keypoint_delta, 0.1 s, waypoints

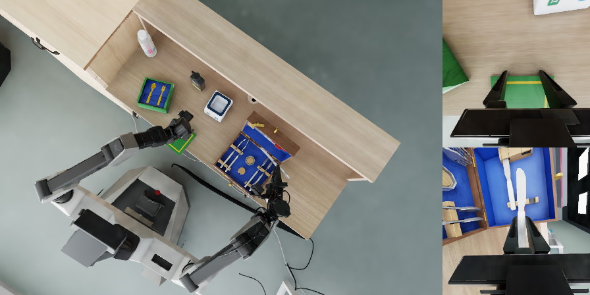R 226 1312 73, 5 12 99, 26 -96 11, 15. L -154 1486 275, 33 84 42, 78 1 -63, 61. Camera 1499, 0 99 12, 100 0 0

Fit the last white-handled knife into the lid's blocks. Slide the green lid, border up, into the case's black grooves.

R484485546485468505470496500 L499502499501503496494502502
